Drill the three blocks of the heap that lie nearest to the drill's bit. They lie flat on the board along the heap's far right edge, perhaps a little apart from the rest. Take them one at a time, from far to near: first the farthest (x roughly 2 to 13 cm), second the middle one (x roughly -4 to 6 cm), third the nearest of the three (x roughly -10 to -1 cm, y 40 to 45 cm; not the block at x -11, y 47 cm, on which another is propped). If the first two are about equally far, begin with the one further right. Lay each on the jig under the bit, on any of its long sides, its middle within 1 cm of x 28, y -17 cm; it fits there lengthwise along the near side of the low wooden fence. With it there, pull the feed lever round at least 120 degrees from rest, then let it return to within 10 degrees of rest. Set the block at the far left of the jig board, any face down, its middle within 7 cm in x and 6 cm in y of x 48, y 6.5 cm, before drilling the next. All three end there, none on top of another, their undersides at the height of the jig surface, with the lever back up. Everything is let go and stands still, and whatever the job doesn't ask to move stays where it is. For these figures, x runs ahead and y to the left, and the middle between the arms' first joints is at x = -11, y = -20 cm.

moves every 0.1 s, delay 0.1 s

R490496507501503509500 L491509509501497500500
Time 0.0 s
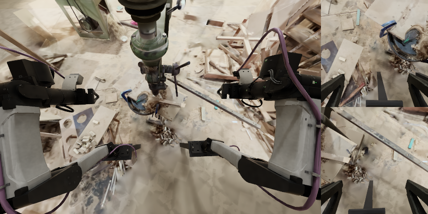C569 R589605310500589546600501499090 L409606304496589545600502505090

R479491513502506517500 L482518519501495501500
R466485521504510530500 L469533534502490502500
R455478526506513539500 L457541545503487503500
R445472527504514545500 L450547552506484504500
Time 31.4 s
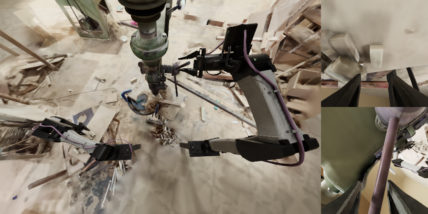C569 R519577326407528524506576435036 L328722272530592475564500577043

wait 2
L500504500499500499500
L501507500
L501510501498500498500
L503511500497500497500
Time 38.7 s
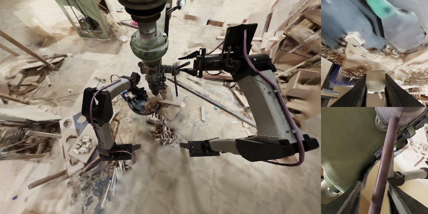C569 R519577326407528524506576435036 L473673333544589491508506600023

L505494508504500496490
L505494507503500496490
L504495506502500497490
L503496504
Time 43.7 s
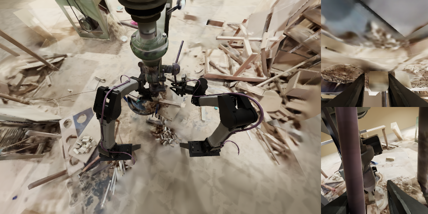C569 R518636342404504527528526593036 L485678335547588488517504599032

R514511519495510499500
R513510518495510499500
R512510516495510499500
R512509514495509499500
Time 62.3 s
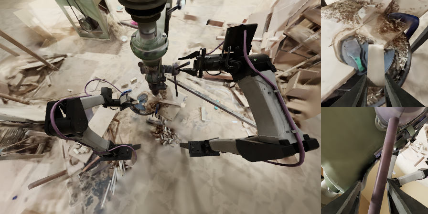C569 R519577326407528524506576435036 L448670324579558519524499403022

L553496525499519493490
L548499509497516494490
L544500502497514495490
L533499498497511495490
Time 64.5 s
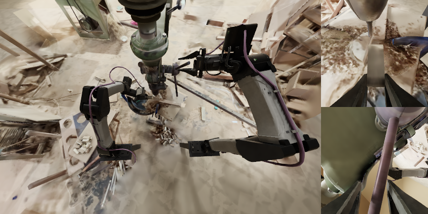C569 R519577326407528524506576435036 L474672336585552495494500400022

L521516495498505501490
L514513496498503501490
L506509498
L503508500
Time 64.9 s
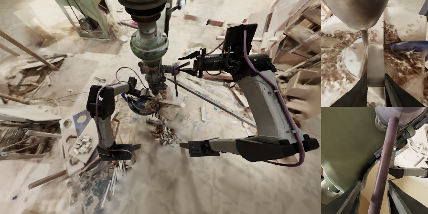C569 R519577326407528524506576435036 L481675335585552489487500401022

L502507500
L502508499
L502508499
L502508498
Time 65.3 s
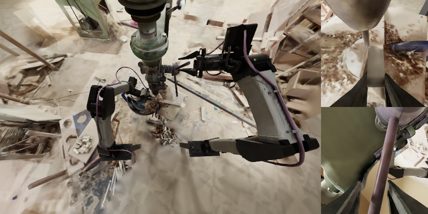C569 R519577326407528524506576435036 L481675335585552489487500401022

L502507499
L501504499
hold
hold
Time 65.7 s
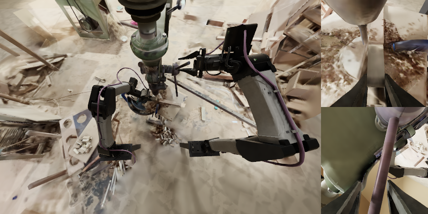C569 R519577326407528524506576435036 L482676334585552488487499401022

hold
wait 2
L501502501
L503503502500501500490
L505504502
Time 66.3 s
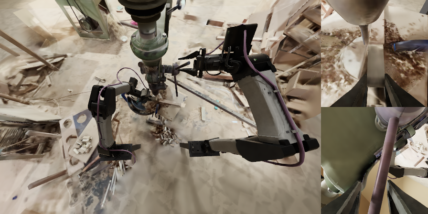C569 R519577326407528524506576435036 L482677335585552488487499401022

L507504503501502500490
R499509490508499498500 L505502501
R498517480517498496500 L503500502
R498537468532496492500 L501501501501501500514
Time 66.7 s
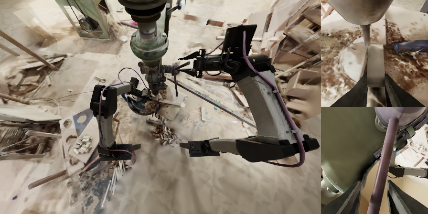C569 R519578326407528524507578437036 L483678335585552487486499401022

R498547461545495489500
R499563467554493486500 L500501501501501500507
R499571478560493485500 L500500502
R500575498564492484500 L501500501501501497500
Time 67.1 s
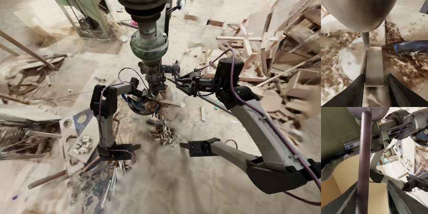C569 R519596314408526531517594472036 L483678335584552487486498401032

R501580510564492483500 L500500499500500494500
R502581529563492482500 L500500499500500495500
R504582543562493482500 L500499499500500495500
R507569555560494483500 L500499498500501497500
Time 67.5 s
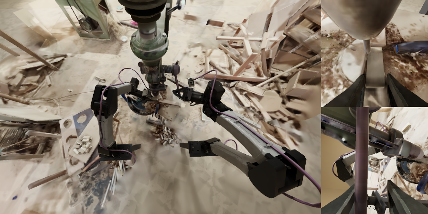C569 R518617317407516534528589536036 L484678335585550487486498401030

R513559563558497484500 L500499498500501497500
R516541561550501487500
R515526556544501488500
R514518545531503491500
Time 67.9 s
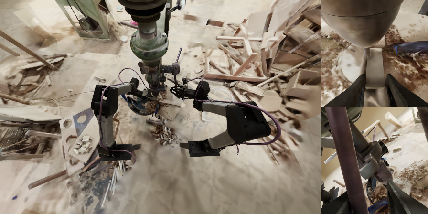C569 R518634335405508531531553579036 L484678335586549486485499401030

R514515539522505492500
R513512528512507495500
R513512521504508496500
R513511517499509498500
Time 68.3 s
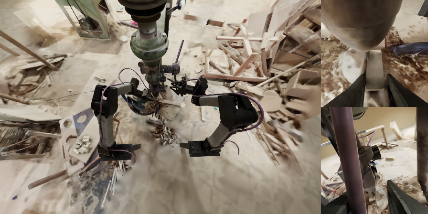C569 R518635342404504528528528592036 L484677335587548486484500401030

R513512517497510498500
R513512518495510499500
R513512518495510499500
R513512517495510499500
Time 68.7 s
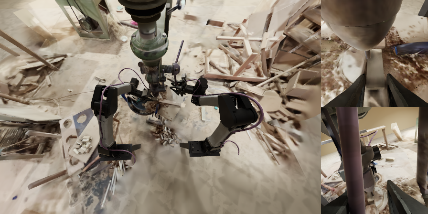C569 R518635342404504527528525593036 L484677335587548486484500401030

R512511515495510499500
R512511514495510499500
R512511513495509499500
R512511513495509499500
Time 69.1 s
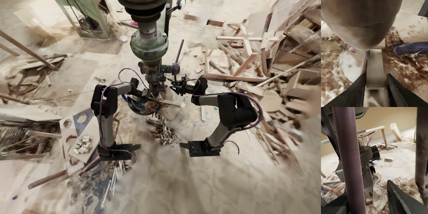C569 R518635343404504528528525593036 L484677335587548486485500401030

R511510513495509499500
R511511513495509499500
R512510513495509499500
R512510512495509499500
R511510512495508499500
R511510512495508499500
R511510512495508499500
R511510512495508499500
R511510512495508499500
R510508498486509501500
R509506484477510503500
R507495460462512506500
R502481443452512509500
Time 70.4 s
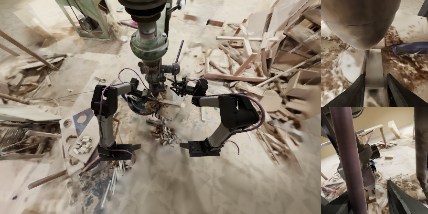C569 R519636340405506531531535588036 L484678335587548486485499401030

R499461438445512512500
R498449442440513513500
R499439456436513514500
R498439462432511514500
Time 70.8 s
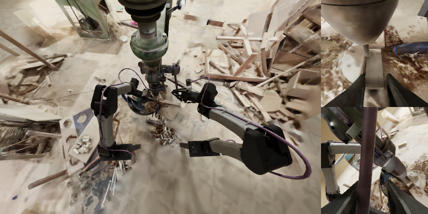C569 R519620321407512535532573560036 L484678335587548486485499401030

R498439479429509514500
R498445488425507513500
R498457499426505513500
R497465503428502513500
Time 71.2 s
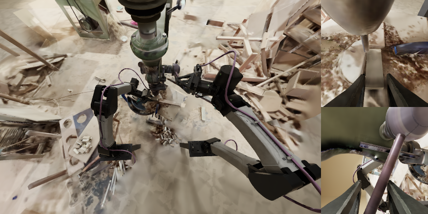C569 R520591320410518540522597508036 L484678335587548486485499401030

R496475504438499513500
R495478504447497513500
R495486498459496511500 L500500500500500500470
R493489492468494510500 L500500500500500500470
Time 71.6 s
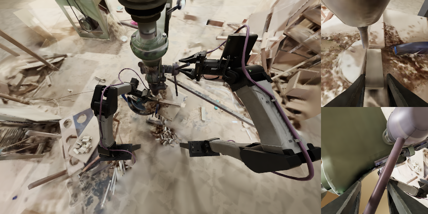C569 R521580329411528535509588453036 L484677335587548486485499401027

R492490487481493508500 L500500500500500500478
R492488484491493506500 L500500500500500500478
R492487483498493505500 L492495499500500500478
R491486483500492505500 L483489498
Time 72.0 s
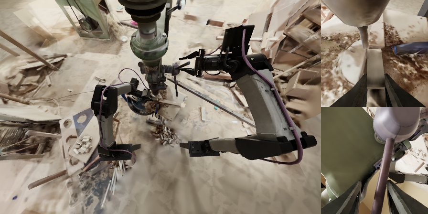C569 R521580330410533530505575434036 L484677335587548486484499401023

R491486484502492505500 L471478501
R491485484502492505500 L462467505
R491487486502493505500 L455457515503500500490
R494489488503494504500 L453450522505500500490
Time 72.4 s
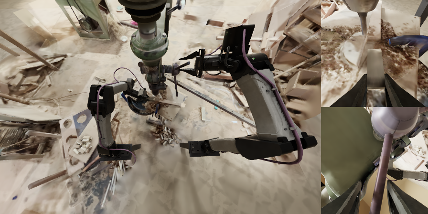C569 R521580329409532527506574433036 L474675335587547486487496401023

R495490491503496503500 L449459534505492500490
R496492493503497502500 L447474540502485500490
R498494495503499501500 L446490548500479500490
R499497497 L447496558500476499490
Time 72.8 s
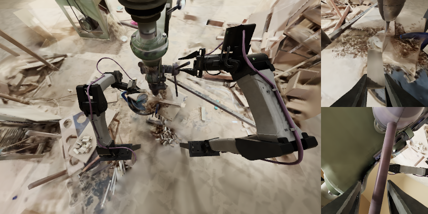C569 R520577327407528524506575434036 L457663348588548500498503400023

L448496568502474499490
R500504501 L448493573504473499490
R500507502 L447491576505472499490
R500507503 L445490577505472499490
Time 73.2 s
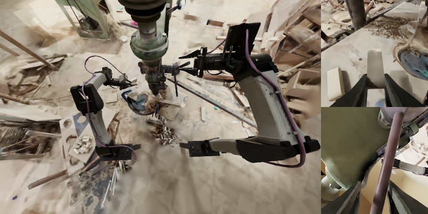C569 R519575326407527524506577437036 L439665366585548523525502403023

R500505502 L447491575505473500490
R501503502 L449491572505473500490
R501503502 L461500556503479500490
R501502502 L472508542502484499490
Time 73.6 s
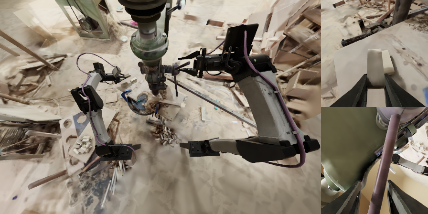C569 R519576326407527524506577436036 L422666386576547545550504413023

R501502502 L485520527500490499490
R501502502 L493527516498494499490
R500502501 L497520512499497500490
L497509511
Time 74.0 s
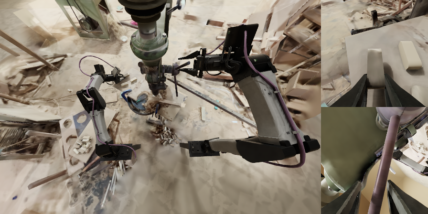C569 R519576326407527525506577436036 L418676392572548550558498418023

R500502501 L498499510502499501490
L499500507
L499500506
L500500505
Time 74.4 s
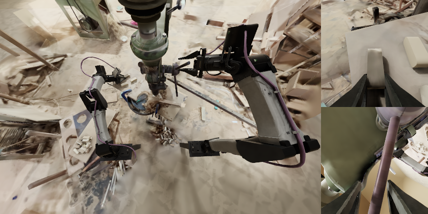C569 R519576326407528525506577436036 L418678393572548550558498419023

L500500505500499501524
L500500505500499501524
L500500504501499501521
L500498504
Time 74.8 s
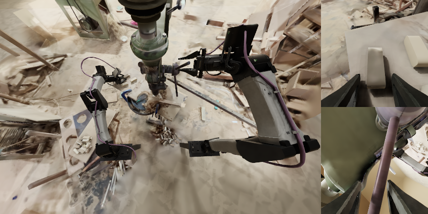C569 R519577326407528525506576436036 L418678393572548550558497419045

L499497505
L499497504
L499497503
R510497498 L500495501
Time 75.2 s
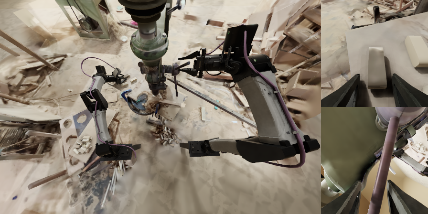C569 R519577326407528525506576436036 L417679393572548550559497419046

R519494495 L502494498
R527491492500499500506 L495483492500498501500
R531485489501499501506 L487473487498497500500
R529483486502497501507 L479457483
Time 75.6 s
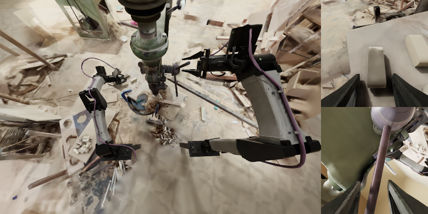C569 R525577326408529526505575434039 L417679392571548551559498419046

R526485484501496501500 L473442483501500500500
R516490487501496501500 L471433484504502501500
R507494489500496501500 L475431485506504501500
R501496491500496502500 L489444489506505500500
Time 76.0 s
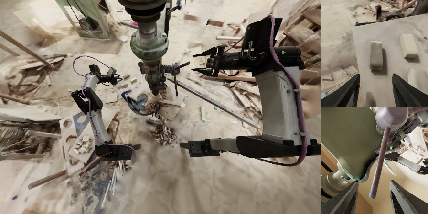C569 R533574325408529527505576435044 L409671388569551551562495422046

R500494493501497502500 L501458490505505499500
R500492495501497502500 L507469492504505498500
R500492495501498502500 L508473495504504497500
R500493496 L507472496505504498500
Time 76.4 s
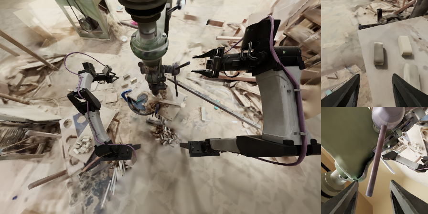C569 R533574323408529525506575435044 L405665386568552551562496421046

R501496497 L507472498505504498500
R501497498 L506474498505503498500
R501497499 L504480499504502498500
R501498499 L503489500503501499500
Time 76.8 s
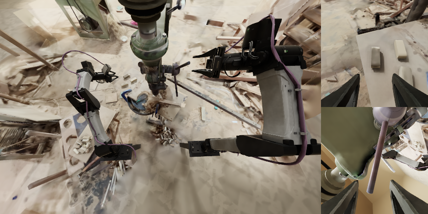C569 R533573323407528524506575435044 L406660385570550551560497420046

R501498499 L501498501
R501498499 L500506501
R500498499 L500508501
R500498499 L500508501
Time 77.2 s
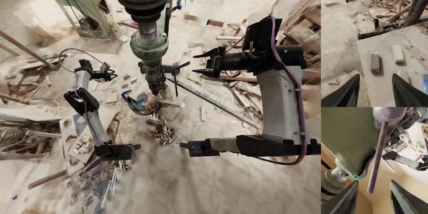C569 R533573323407528524506575435044 L407656385571548552559499419046

R500498499 L500508501
L500506501
L499505501
L499505500
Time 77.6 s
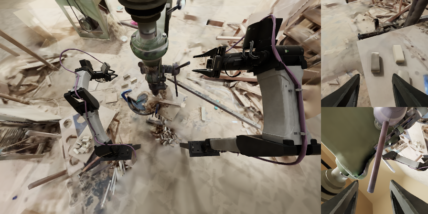C569 R533573323407528524506576435044 L407657386571548552559499419046

L499505500
L499505500
L499505500
L499505500
L499505500
L499505500
L499505500
L499504500
L499503500
hold
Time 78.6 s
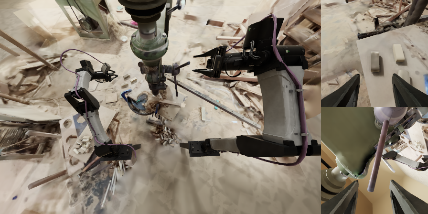C569 R533572323407528524506576435044 L407658386571548551559499419046

hold
hold
hold
hold
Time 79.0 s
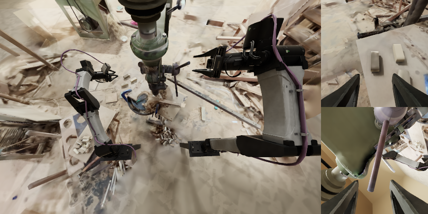C569 R533572323407528524506576435044 L407658385571548551559498419046

done
